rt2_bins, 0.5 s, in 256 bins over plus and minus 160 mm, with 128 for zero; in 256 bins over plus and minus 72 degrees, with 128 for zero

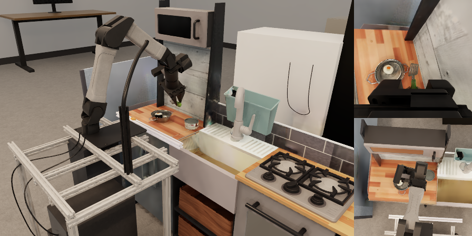R 427 -13 193, 41 42 -81, 91 -23 34, 17. Camera -437 -950 679, 62 67 -40, 74 -68 0

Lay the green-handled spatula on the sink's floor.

0 95 66 136 129 143 75 255
